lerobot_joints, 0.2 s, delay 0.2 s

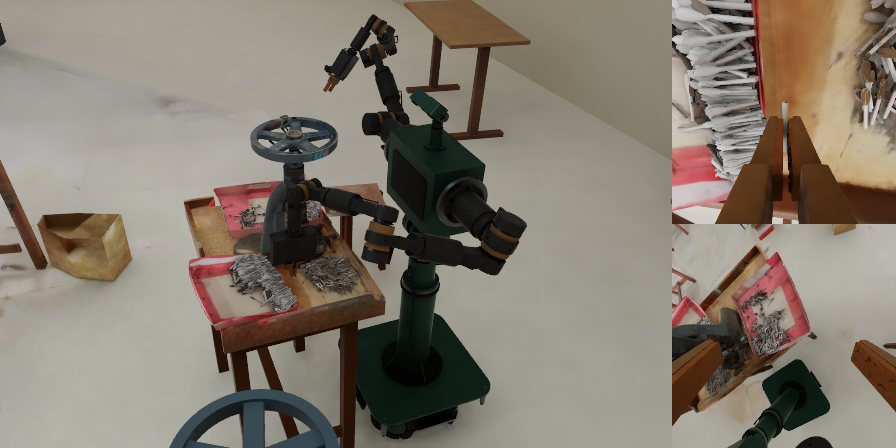R joints 98 30 143 115 123 -97 -94, 183 -491 426, 58 -1 -81, -51 -78 -36, 72. L joints -23 95 22 -67 -117 77 20, 508 88 85, 6 0 -100, -99 -9 -6, 2. Camera 872 1473 1243, -28 -78 -56, -94 34 0
{"right_j1.pos": 98.4, "right_j2.pos": 30.2, "right_j3.pos": 143.0, "right_j4.pos": 114.9, "right_j5.pos": 123.1, "right_j6.pos": -97.2, "right_j7.pos": -94.4, "right_grip.pos": 100, "left_j1.pos": -22.6, "left_j2.pos": 95.2, "left_j3.pos": 22.1, "left_j4.pos": -67.2, "left_j5.pos": -117.5, "left_j6.pos": 76.9, "left_j7.pos": 19.5, "left_grip.pos": 3}

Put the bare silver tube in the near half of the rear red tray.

{"right_j1.pos": 98.4, "right_j2.pos": 30.2, "right_j3.pos": 143.0, "right_j4.pos": 114.9, "right_j5.pos": 123.1, "right_j6.pos": -97.2, "right_j7.pos": -94.4, "right_grip.pos": 100, "left_j1.pos": -21.5, "left_j2.pos": 95.1, "left_j3.pos": 22.2, "left_j4.pos": -64.4, "left_j5.pos": -115.8, "left_j6.pos": 76.4, "left_j7.pos": 5.4, "left_grip.pos": 0}
